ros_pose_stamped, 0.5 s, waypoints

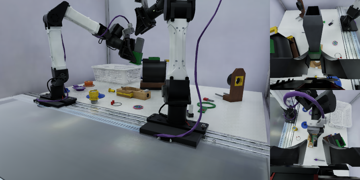R 288 7 344, -2 88 -47, 99 9 13, 60. L 296 30 205, 6 -94 -33, -100 -5 -4, 32. Camera -598 -497 284, 83 50 -23, 51 -86 0
right_pose: {position: {x: 0.2879, y: 0.0070, z: 0.3439}, orientation: {x: -0.554, y: -0.656, z: -0.384, w: 0.339}}
right_gripper: {position: 0.0597}
left_pose: {position: {x: 0.2962, y: 0.0302, z: 0.2048}, orientation: {x: 0.582, y: -0.572, z: 0.430, w: 0.386}}
left_gripper: {position: 0.0319}

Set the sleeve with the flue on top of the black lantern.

right_pose: {position: {x: 0.2818, y: -0.0651, z: 0.3666}, orientation: {x: -0.566, y: -0.652, z: -0.371, w: 0.342}}
right_gripper: {position: 0.0603}
left_pose: {position: {x: 0.2996, y: 0.0285, z: 0.2179}, orientation: {x: 0.568, y: -0.575, z: 0.450, w: 0.381}}
left_gripper: {position: 0.0000}
